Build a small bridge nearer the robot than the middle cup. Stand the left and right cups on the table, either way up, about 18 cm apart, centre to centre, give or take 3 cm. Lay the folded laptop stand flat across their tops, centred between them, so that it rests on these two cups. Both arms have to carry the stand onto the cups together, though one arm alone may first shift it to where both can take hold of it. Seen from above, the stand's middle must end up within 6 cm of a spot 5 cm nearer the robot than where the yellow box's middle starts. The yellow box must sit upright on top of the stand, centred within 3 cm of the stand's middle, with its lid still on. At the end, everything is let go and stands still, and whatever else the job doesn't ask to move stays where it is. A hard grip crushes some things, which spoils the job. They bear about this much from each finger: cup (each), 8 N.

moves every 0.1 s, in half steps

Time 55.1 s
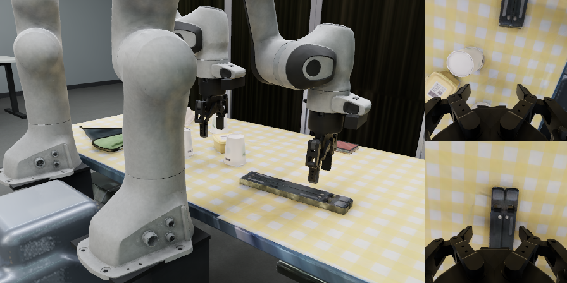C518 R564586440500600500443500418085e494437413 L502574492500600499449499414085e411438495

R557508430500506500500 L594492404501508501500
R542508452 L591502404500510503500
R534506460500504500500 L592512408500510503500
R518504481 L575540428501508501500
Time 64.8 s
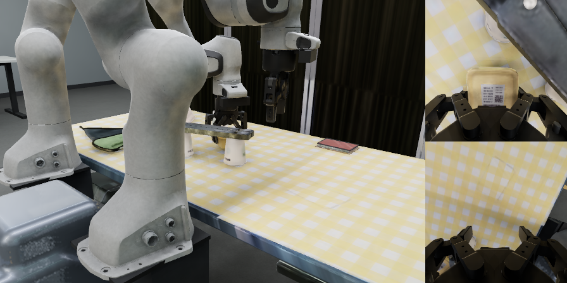C518 R538554459500600500460500408085e455436394 L510591533499600500408500461065e429449511

L497410497500470500490
L497404497500464500490
L494408497500460500490
L488432486499458501490
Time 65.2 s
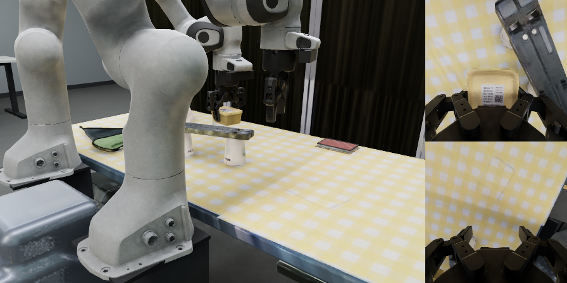C518 R538554459500600500460500408085e455436394 L510574533500600500419500441065e419442505

L481450474499458501490
L464480445500460500490
L452492428501460499490
L446500423501462499490
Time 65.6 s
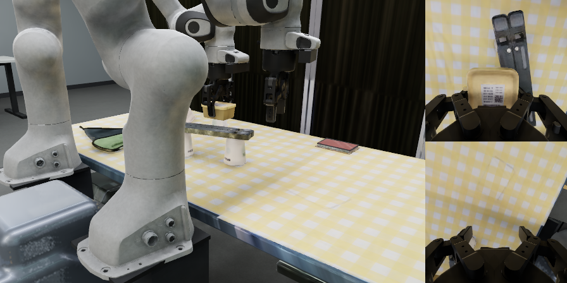C518 R538554459500600500460500408085e455436394 L504567523499600500441499419065e410438500

L453498433500466500490
L469508457500474500490
L479518470500480500490
L491516489501488499490
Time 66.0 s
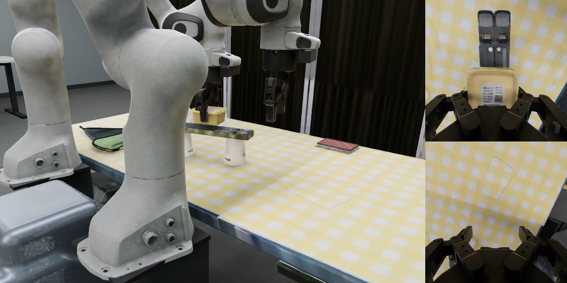C518 R538554459500600500460500408085e455436394 L496569512499600500459499409065e404436496

L498508496
L503498503
hold
hold
hold
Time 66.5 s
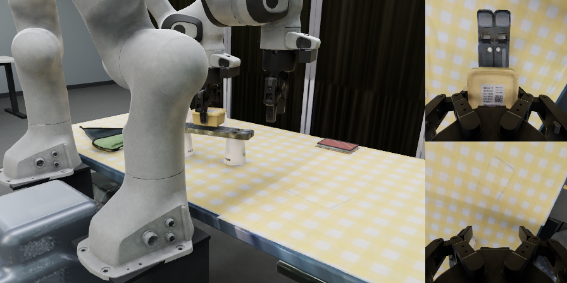C518 R538554459500600500460500408085e455436394 L497569512499600500460500408065e404436496

L499506501
L500512500
L500516500
L501516501
